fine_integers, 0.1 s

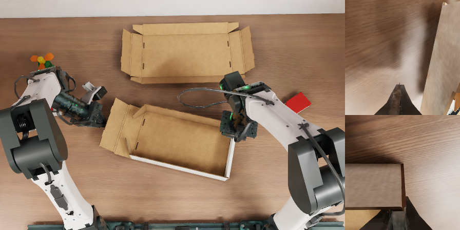R 282 -153 38, -9 -3 -100, -24 -97 5, 9. L 326 256 31, -16 -57 -80, -17 -79 59, 0. Camera 33 30 886, 35 1 -94, -1 -100 -1
28229,-15306,3821,30776,-3731,-1362,870,32628,25591,3072,24938,-2875,-1358,0

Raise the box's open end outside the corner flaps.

28226,-15315,3821,30760,-3733,-1355,0,32708,25367,2881,24880,-3046,-1340,0
